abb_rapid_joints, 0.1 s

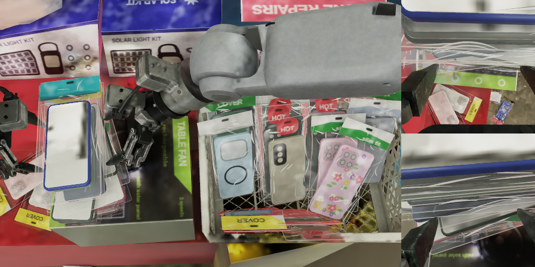R joints -125 -67 88 100 97 -20 -18, 436 169 427, 5 69 -72, 100 -8 -1, 88. L joints 97 45 -44 -89 -67 -9 64, 449 286 422, -3 -45 -89, -100 5 1, 88. Camera 117 62 1123, 39 -8 -92, -21 -98 0
T_ROB_R: MoveAbsJ [-125.0,-67.0,88.4,99.6,97.1,-20.2,-17.7], vmax, fine, tool0;
T_ROB_R: g_MoveTo 88.2;
T_ROB_L: MoveAbsJ [96.7,44.7,-44.1,-89.4,-66.9,-8.8,64.2], vmax, fine, tool0;
T_ROB_L: g_MoveTo 88.2;

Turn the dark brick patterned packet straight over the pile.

T_ROB_R: MoveAbsJ [-125.3,-68.8,87.9,95.7,92.4,-17.0,-25.8], vmax, fine, tool0;
T_ROB_L: MoveAbsJ [89.5,40.7,-40.0,-97.4,-67.5,-2.8,59.5], vmax, fine, tool0;
